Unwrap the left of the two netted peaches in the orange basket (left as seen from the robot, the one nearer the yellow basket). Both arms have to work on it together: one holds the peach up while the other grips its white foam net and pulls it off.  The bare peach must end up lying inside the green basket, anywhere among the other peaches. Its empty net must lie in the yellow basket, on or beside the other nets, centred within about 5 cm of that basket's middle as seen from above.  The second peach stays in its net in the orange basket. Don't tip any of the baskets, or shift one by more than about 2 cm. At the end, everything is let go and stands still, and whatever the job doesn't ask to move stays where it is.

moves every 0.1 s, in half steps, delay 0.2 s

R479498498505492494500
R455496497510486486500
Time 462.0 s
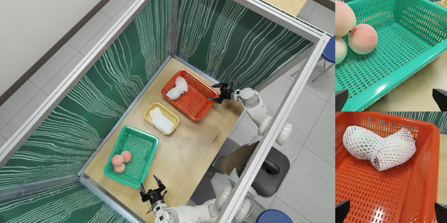C575 R575787361426558533538495592080e666775283 L472788217459559570585498552080e572779177

R422490497520474477500
R400486495525466472500
R389480500529464470500
R389476505531462470500
R392476510530462468500
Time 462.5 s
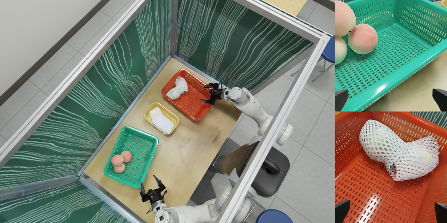C575 R556788357432569526513477596080e660773304 L472788217459559570585498552080e572779177

R388472511526464469500e371474606
R392472516522466468500e377446611
R400474522519466467500
R421480535514470462500
R433484539509474460500
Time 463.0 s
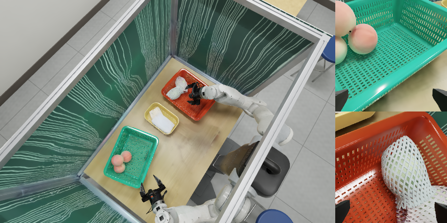C575 R531790356451585518469463588080e634763331 L472788217459559570585498552080e572779177

R446486542505478463500
R454490533500480466500e404408533
R466492525499488475500e432422523
R475484527502494485500
R485486511502496493500
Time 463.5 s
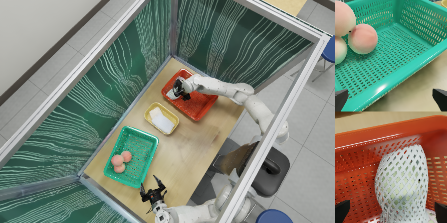C575 R521792363479597512442478578080e612746342 L472788217459559570585498552080e572779177

R492492500
R498496501
hold
hold
hold
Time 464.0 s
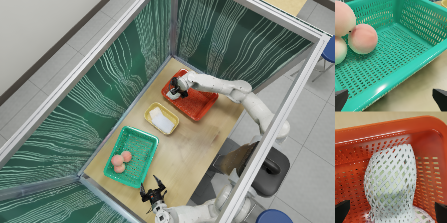C575 R519790364482598512440479577080e607741343 L472788217459559570585498552080e572779177

R496522501495498506500
R493542504492496509500
R497562505490498509500
R496568501490498509500e515520495
R498564499493498504500e507512496
R501554510
R494548506
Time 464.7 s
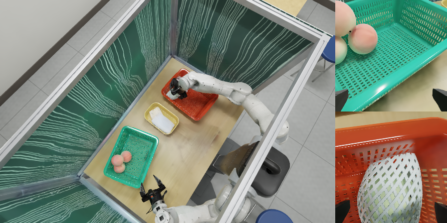C575 R517803365473596506440479577080e608745341 L472788217459559570585498552080e572779177

R492550500
R493544498
R495538497
R495522497498500501494
R499510496498500501494
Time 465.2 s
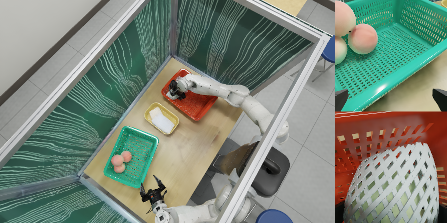C575 R515813367474596506440479577080e607748339 L472788217459559570585498552080e572779177

R499502498500500500488
R500502500500500500488
R500502500500500500488
R499502498500500500494
R501476498500500500494 L508486520498506509492
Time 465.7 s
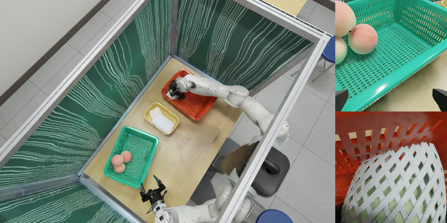C575 R515814367474596505440479577075e606748339 L472788217459559570585498552080e573779178

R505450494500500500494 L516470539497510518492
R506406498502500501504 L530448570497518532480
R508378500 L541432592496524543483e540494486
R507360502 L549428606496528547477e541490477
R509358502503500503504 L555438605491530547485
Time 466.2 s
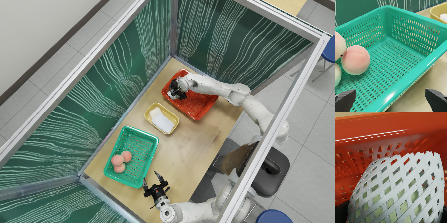C575 R516799364475597504439481577070e608743342 L477778229454550574589518542058e577779180

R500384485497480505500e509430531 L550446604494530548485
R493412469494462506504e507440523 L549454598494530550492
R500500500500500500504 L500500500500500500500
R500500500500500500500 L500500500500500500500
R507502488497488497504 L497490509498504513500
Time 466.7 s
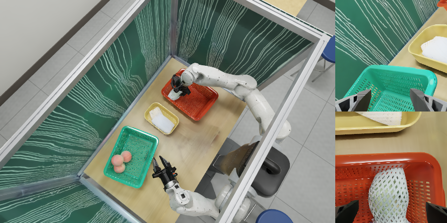C575 R516777360471596500433480571061e610732348 L486768249456540580585547524037e583778178

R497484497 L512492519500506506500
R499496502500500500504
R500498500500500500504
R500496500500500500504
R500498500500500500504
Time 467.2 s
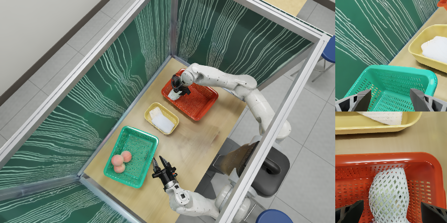C575 R517778359473596497429482568051e610732348 L486766250455538580582552522037e583778178

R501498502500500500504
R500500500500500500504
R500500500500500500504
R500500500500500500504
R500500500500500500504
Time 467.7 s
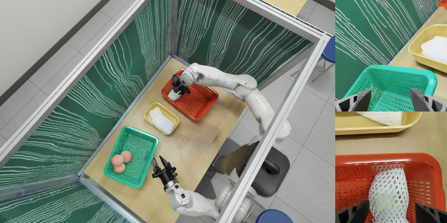C575 R517778359473596497429482568041e610732348 L486766250455538580582552522037e583778178

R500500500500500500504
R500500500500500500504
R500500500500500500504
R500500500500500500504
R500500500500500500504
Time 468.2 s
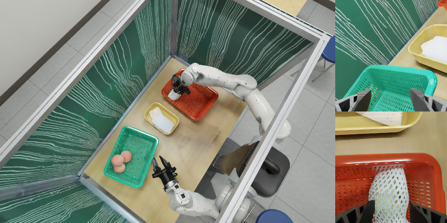C575 R517778359473596497429482568030e610732348 L486766250455538580582552522037e583778178

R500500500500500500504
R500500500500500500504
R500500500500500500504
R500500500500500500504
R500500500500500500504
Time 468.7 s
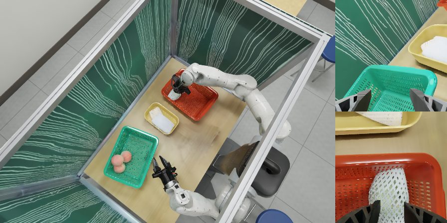C575 R517778359473596497429482568020e610732348 L486766250455538580582552522037e583778178

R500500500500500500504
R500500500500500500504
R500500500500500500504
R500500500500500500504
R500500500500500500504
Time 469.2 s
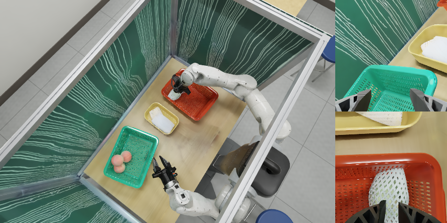C575 R517778359473596497429482568009e610732348 L486766250455538580582552522037e583778178

R500500500500500500504
R500500500500500500504
R500500500500500500504
R500500500500500500504
hold
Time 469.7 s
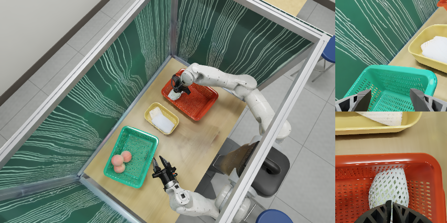C575 R517778359473596497429482568000e610732348 L486766250455538580582552522037e583778178

hold
R506516506506500498540
R510530514509498495540
R516548518512498492540
R519556521514498492540e510492505
R517548516512498492535e511486507
R514524519511500495520
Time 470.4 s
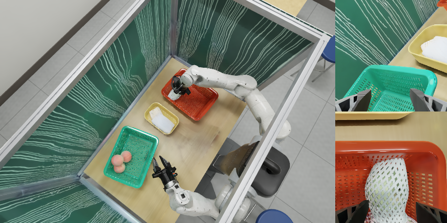C575 R519787361477597504427480565060e610732348 L486766250455538580582552522037e583778178

R503506511506500498506
R501504504
hold
hold
hold
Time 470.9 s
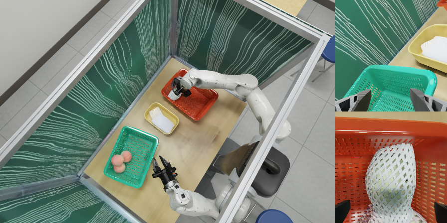C575 R521790364480598509426479564079e612732348 L486766250455538580582552522037e583778178

R494522500495500504500
R490542503492500507500
R492562502490500507500
R490570501488500508500
R493566498490502503500
R495558497
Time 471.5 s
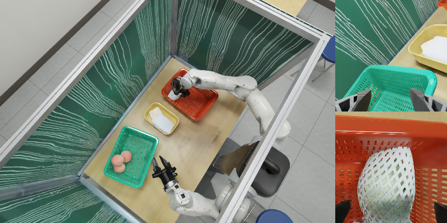C575 R518799365473596503427478565079e611736347 L486766250455538580582552522037e583778178

R491552497
R491552498
R493548498
R493542498
R497524497498500501494
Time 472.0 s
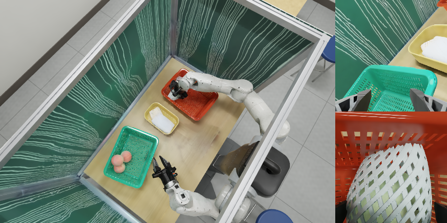C575 R516811366473596502428479566079e609741344 L486766250455538580582552522037e583778178

R501510496498500501494
R501504498500500500488
R500502500500500500488
R502502499500500500488
R502502499500500500494
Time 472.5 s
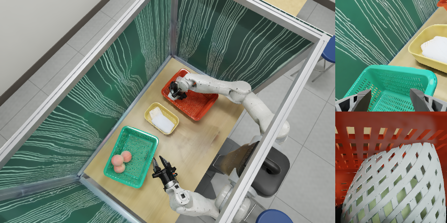C575 R515814366473596501428479566074e608742343 L486766250455538580582552522037e583778178

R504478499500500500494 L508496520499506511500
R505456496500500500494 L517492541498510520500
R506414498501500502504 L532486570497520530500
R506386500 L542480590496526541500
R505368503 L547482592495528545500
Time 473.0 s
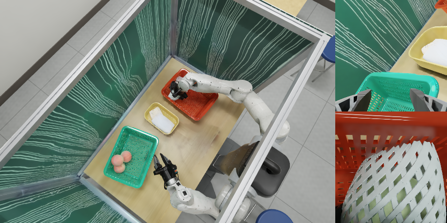C575 R517807364474597500427480566074e609739345 L489764257455533583575564515037e584778178

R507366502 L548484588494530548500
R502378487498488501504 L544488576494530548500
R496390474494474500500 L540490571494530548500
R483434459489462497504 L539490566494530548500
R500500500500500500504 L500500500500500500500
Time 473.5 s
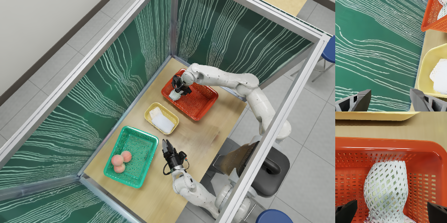C575 R519779360475597495421483559063e611729349 L499760278465520592541591496037e582778177

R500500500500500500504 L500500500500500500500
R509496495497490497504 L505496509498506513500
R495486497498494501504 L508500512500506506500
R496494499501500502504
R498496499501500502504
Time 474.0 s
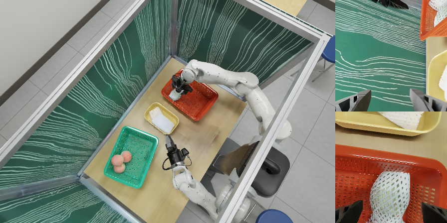C575 R519776358477597490417486553053e609727349 L501759281469518593532594493037e580778176

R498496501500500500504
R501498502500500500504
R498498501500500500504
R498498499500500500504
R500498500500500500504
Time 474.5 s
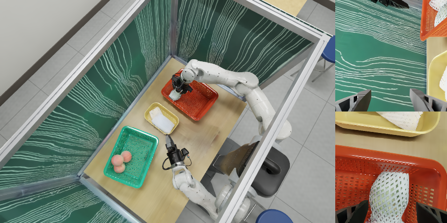C575 R519776358477597490417485554043e609727349 L501759281469518593532594493037e580778176

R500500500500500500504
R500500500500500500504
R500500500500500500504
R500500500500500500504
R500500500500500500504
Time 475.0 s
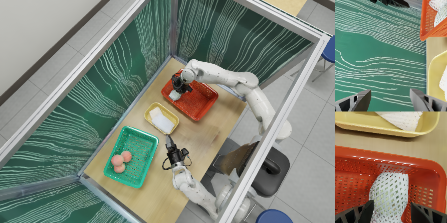C575 R518776358477597490417485553032e609726349 L501759282469518593532594493037e580778176

R500500500500500500504
R500500500500500500504
R500500500500500500504
R500500500500500500504
R500500500500500500504
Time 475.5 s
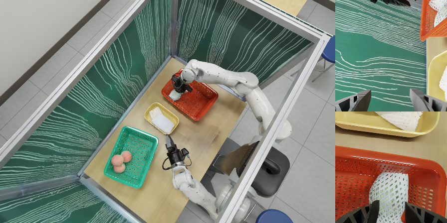C575 R518776358477597490417485553022e609726349 L501759282469518593532594493037e580778176

R500500500500500500504
R500500500500500500504
R500500500500500500504
R500500500500500500504
R500500500500500500504
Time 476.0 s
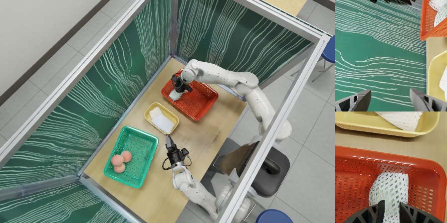C575 R518776358477597490417485553011e609726349 L501759282469518593532594493037e580778176

R500500500500500500504
R500500500500500500504
R500500500500500500504
R500500500500500500504
R500500500500500500504
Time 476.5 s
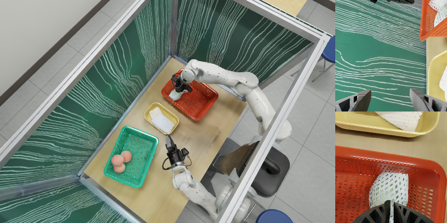C575 R518776358477597490417485553001e610727349 L501759282469518593532594493037e580778176

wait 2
R508520506506506505540
R514540512509512508540
R529568518512516511540
R534578521514520512540e571530508
R536572516511516507536e558520505
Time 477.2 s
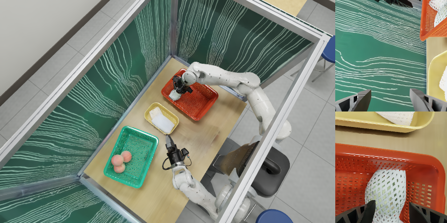C575 R519781360469595499422476558044e615730350 L501759282469518593532594493037e580778176

R529552512507512504520
R514526506505506503506
R508512500
R502502501
hold
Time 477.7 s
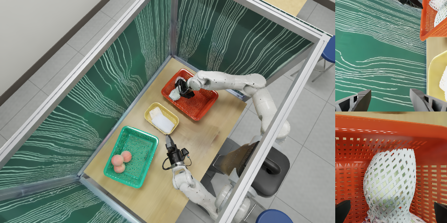C575 R524792363465593507429468563079e624734350 L501759282469518593532594493037e580778176

hold
R495524506497498505500
R490548509493498511500
R492568509490498509500
R489570505492498509500
R485560500495498504500
R486552496
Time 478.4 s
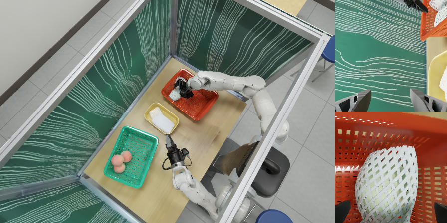C575 R521801365457590503430464562079e625738349 L501759282469518593532594493037e580778176

R482544495
R480544496
R480542496
R481540493
R489524493498500501460
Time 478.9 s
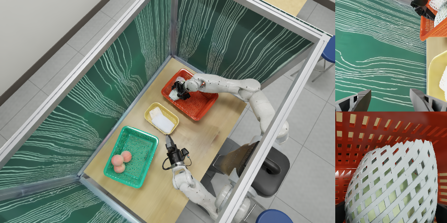C575 R517812366457590502430465563079e621743346 L501759282469518593532594493037e580778176

R496510495498500501460
R501504496500498500460
R501504498500498500460
R501504498500500500460
R501504498
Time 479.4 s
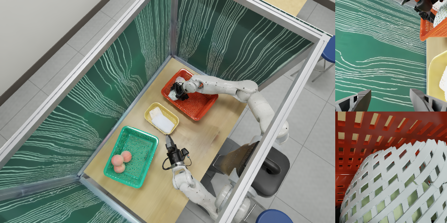C575 R515815365456590502430465562074e619744345 L501759282469518593532594493037e580778176

R501504498
R501504498
R501502498
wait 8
R506488500
R511474501
R504476507
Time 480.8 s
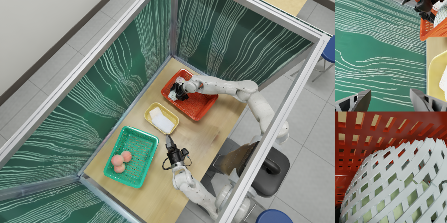C575 R516815365457590501430466563074e619744345 L501759282469518593532594493037e580778176

R497482509
R494486508
R494486508
R494488508
R492488509
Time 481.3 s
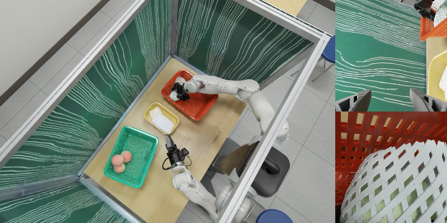C575 R517814364458591501430466563074e620744346 L501759282469518593532594493037e580778176

R494490506
R497494503
R498496501
hold
hold
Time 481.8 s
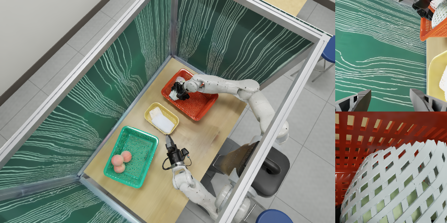C575 R517812365457590502430465563074e620743346 L501759282469518593532594493037e580778176

hold
R502478499 L504498505499502504500
R504456499 L507498510498504507500
R502434499 L512496519498508513500
R504426499500498500490 L514494527497510518500
R504420499499494498490 L519494534498512520500
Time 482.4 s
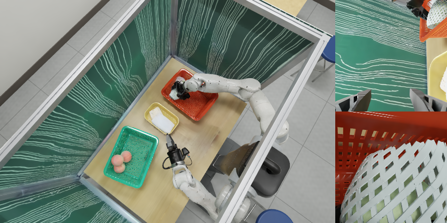C575 R517805364457590502430466563074e621740348 L502759283471517594526596491037e579778176

R504418501499490498490 L522492537497516524500
R501406498497480497490 L523494541497516526500
R503396495496470493490 L521492542497516526500
R493410483495464489490 L522496546495516526500
R485432465494458487490 L519496549495516526500
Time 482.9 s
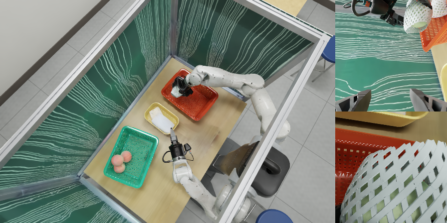C575 R520784363462592492420471552074e619732350 L508757293479514597504599486037e572779178

R476466441492452486490 L517500555497516526500
R468486428492448486490 L510504560497516526500
R468498422491448484490 L505510559498514520500
R468498422491452484490e415428469 L500510556497510518500
R472490444494460487490 L497510547498508513500
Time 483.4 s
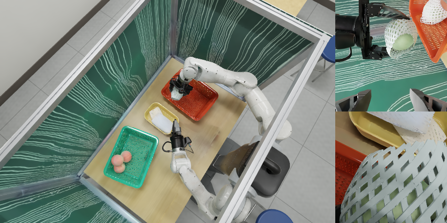C575 R516777349483595472402487515074e604723347 L511759306489514598480597484037e563780184

R473482458498466492490 L500506540499508511500
R480488468500476494490 L498506528500506508500
R486492475501482496490 L500504521500504506500
R492494488501490498490 L499502511
R495498497 L499498504
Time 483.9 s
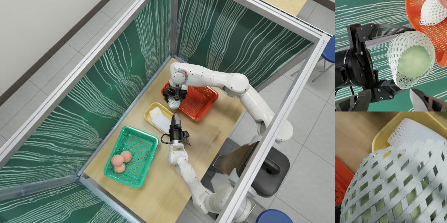C575 R512777337500594465401495488074e589711340 L510761315493514599470594484037e557780189

hold
hold
hold
hold
L498504520
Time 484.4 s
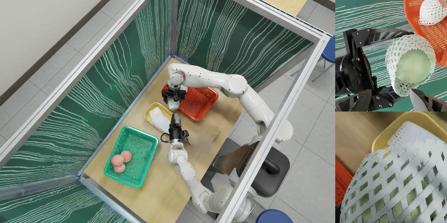C575 R511776337501594466401496487074e587709338 L510761316493514599470594484037e556780192

L496508537
L494510550
L492512555
L493510546
L495508537
L496504520500500500463
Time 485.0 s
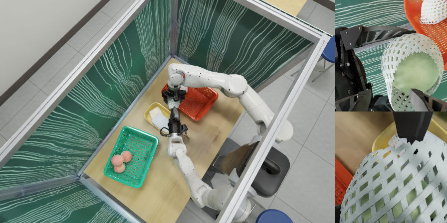C575 R511776337501594466401496487074e587709338 L509764327494514599470594484037e554780198

L498502507500500500463
L498500501500500500478
hold
hold
hold
